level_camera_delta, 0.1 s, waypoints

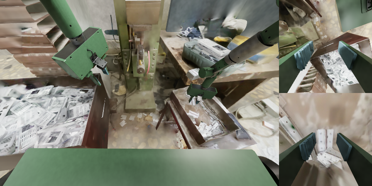R 411 600 415, 0 100 -1, -96 0 27, 46. L -156 255 298, 6 99 16, -37 17 -91, 55. Base. Head 0 50. Camera 1259, 0 77 64, 100 0 0

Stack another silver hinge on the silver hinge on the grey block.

R500505500501501500498 L500500500499500500501 B500500500 E500499
